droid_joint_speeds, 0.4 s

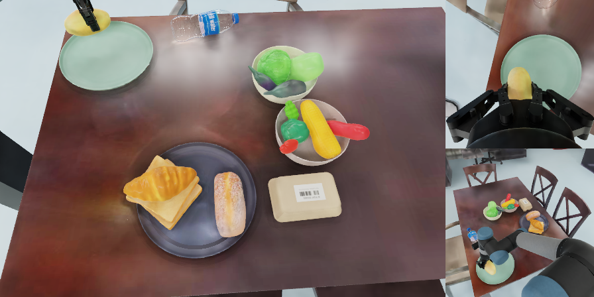R joints -165 -84 122 -127 -82 -5, 395 276 100, -4 13 -99, 34 -93 -13, 47. Camera 702 -400 630, 4 45 -89, 100 -6 1

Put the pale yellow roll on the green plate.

[0.02, 0.16, 0.09, -0.25, 0.00, 0.02, 0.92]
